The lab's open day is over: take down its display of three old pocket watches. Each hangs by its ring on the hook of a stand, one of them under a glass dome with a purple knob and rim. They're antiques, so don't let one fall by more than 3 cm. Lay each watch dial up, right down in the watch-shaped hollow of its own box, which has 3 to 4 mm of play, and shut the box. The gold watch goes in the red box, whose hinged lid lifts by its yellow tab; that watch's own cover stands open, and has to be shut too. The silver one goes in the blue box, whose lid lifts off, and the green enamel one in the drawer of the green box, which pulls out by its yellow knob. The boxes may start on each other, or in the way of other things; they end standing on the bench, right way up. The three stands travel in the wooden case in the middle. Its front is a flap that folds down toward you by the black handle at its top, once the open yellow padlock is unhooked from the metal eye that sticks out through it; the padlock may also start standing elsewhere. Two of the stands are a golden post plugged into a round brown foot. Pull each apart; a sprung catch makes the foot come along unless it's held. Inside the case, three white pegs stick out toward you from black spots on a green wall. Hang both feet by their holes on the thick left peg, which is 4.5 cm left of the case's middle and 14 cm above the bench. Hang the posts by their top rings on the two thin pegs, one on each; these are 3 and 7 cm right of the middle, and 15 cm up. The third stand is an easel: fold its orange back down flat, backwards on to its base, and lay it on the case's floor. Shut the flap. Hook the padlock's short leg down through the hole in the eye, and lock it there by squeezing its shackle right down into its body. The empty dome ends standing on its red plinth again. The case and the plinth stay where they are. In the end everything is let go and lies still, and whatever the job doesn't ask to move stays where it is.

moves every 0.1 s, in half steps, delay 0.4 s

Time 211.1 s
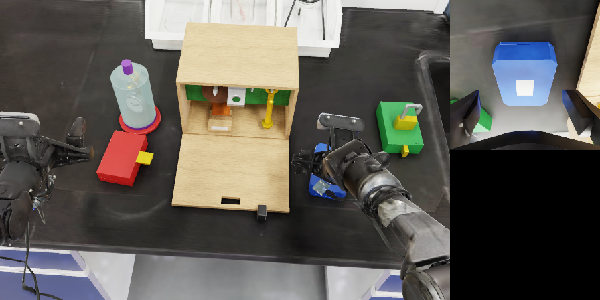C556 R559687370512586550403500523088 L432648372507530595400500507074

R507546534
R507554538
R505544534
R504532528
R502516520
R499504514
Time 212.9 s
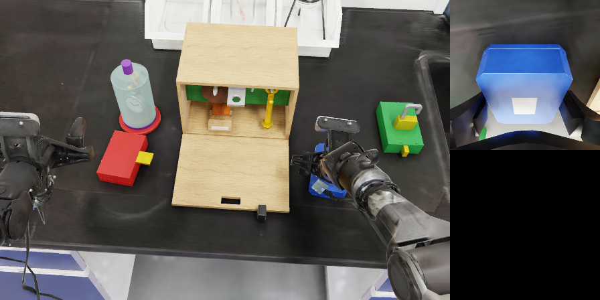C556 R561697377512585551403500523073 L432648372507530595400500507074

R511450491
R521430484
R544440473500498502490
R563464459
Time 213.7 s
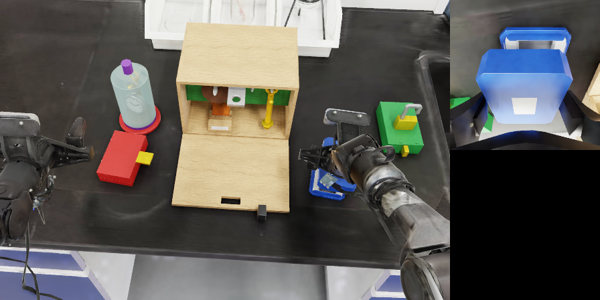C556 R567689374512585551403500522073 L432648372507530595400500507074

R566506501506498500490
R553512506506498500490
R539516511506498502490
R521524508
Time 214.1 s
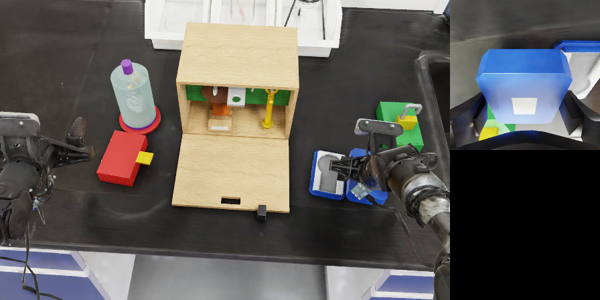C556 R580690369511587549402500521073 L432648372507530595400500507074

R506534506
R496534502
R492530503
R494520502
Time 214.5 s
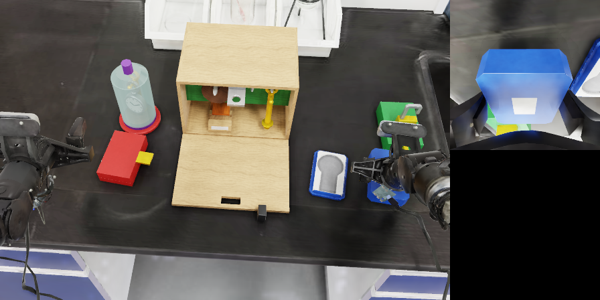C556 R589692369512585551402501521073 L432648372507530595400500507074

R494516502
R494518502
R494520502
R494522502
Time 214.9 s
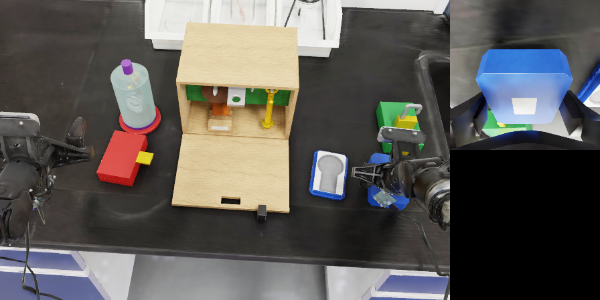C556 R589696369511585551402501520073 L432648372507530595400500507074

R494516502
R494510502
R494506502
R494506500
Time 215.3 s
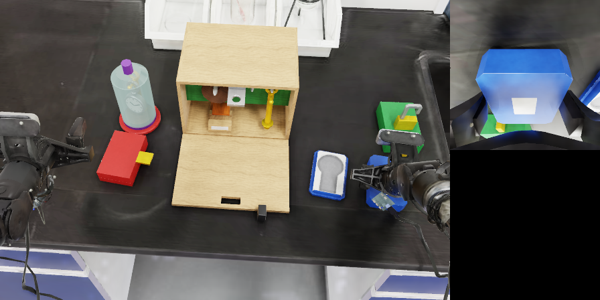C556 R589698369511585551402500520073 L432648372507530595400500507074

R494506500
R496504500
R496504500
R496504498
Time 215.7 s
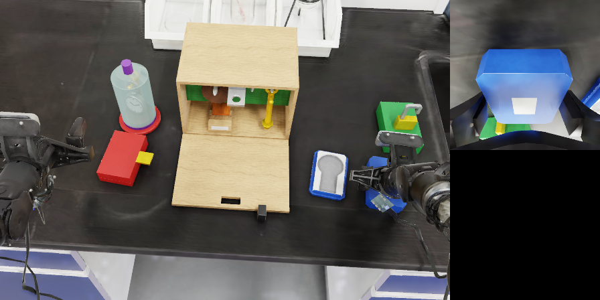C556 R589699370511585551402500520073 L432648372507530595400500507074

R496504498
R496504498
R498504498
R498504498
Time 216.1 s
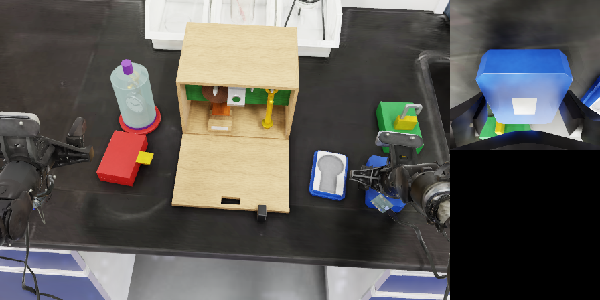C556 R589699370511585552402500520073 L432648372507530595400500507074

R498504498
R498504498
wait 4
R500502498500500500517 L514500527502504500494
R500502498500500500517 L528498554504506500494
R500502500500500500512 L536496571504508500500
R500494504 L546500579506508498493
R502494504 L548502579506508498493
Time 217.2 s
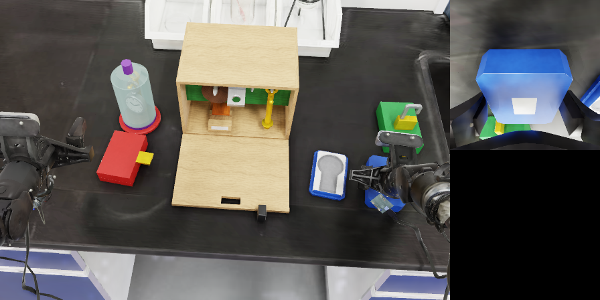C556 R589699370510585552402500520077 L432648372507529595400500507072

R502494504 L548502573506508498500
R502496502 L548504573506508498493
R502496502 L550502572508508495493
R502496502 L551502566508508495500
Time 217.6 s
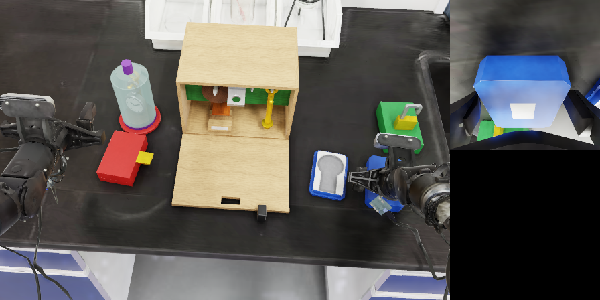C556 R588700369510585552402500520088 L438649384511528595401499512063

R502496502 L555504564510508497493
R502496502 L553502560510508497493
R502496502 L550496554510508497500
R502496502 L537488539510504495500
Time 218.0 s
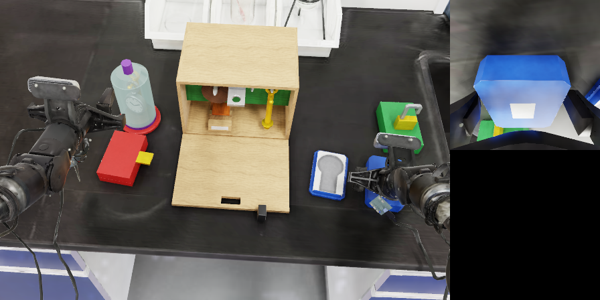C556 R588700369510585552402500520088 L445653396515527595401500515056

L524478522510502497500
L513470509508502497500
L506464504508500497500
L504462502508500495500
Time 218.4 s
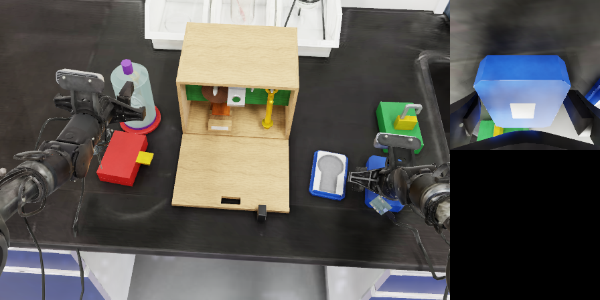C556 R588700369510585552402499520088 L453659405519526595402500519049

R500486494 L504464502508500495500
R499476488 L504464502508500495500
R497472484498502500500 L504466500508500497500
R497478486 L502472500506500498500
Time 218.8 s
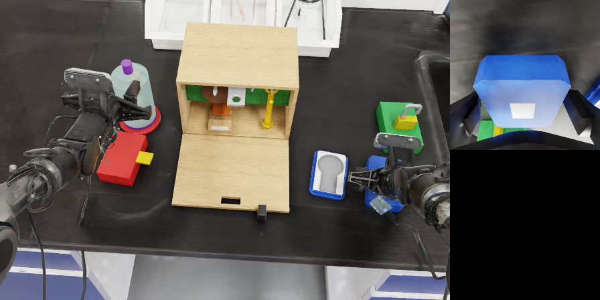C556 R588700369510585552402499520088 L454660406519526595402499520049

R497484484 L502480500
R497486484 L500488500
R497484482
R495484482
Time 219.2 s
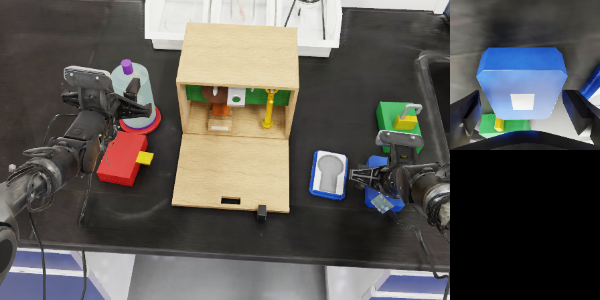C556 R588697369510584553402499521088 L454658406519524595402499520049

R494486480
R495488482
R495494484
R495498486
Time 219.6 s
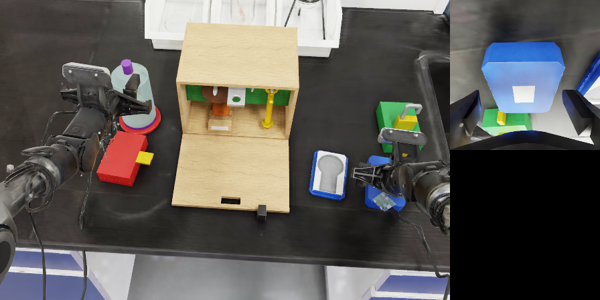C556 R588694368511584553402499521088 L454655407519522596402500520049

R495502488
R495504488
R495504490
R495504490
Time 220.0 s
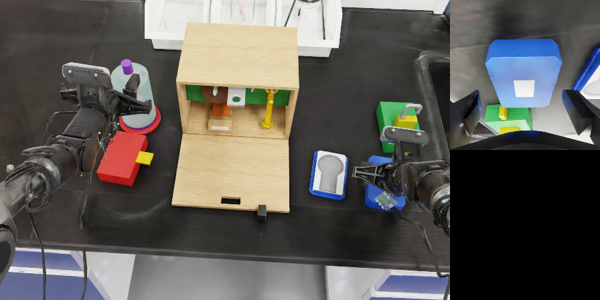C556 R588692367511584553402499522088 L454655407519522596402500520049

R495502492
R496500494
R496500496
hold
hold
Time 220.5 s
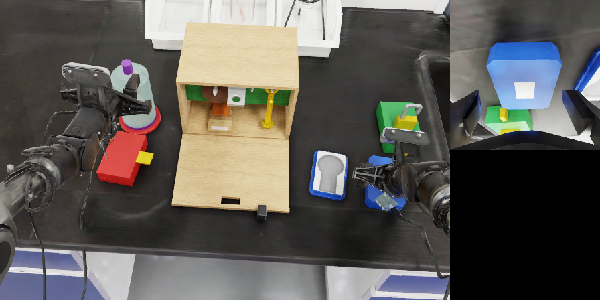C556 R588692366511585551402499522088 L454655407519522596402500520049

hold
hold
L504504520
L507506536
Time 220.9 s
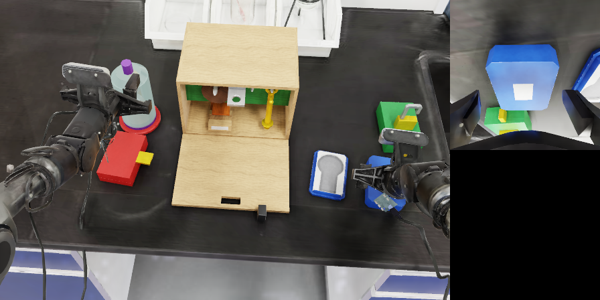C556 R587692366510585551402499521088 L454655407519522596402500520049

L508510546
L506522532
L504524526
L504520524
L504514526
L503512518
